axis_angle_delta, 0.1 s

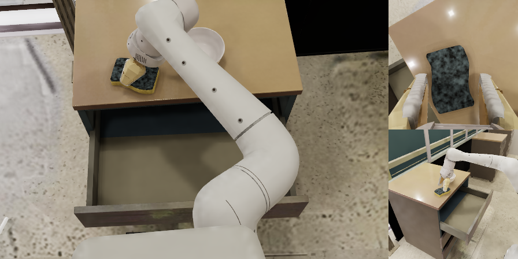R 733 80 49, 21 36 -91, 86 -51 -1, 84. Camera 58 -15 1055, 44 -4 -90, -8 -100 0

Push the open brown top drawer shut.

position: -2.1 0.2 3.7; rotation: 0.25 -0.97 -0.07 0.5; gripper: 8.5
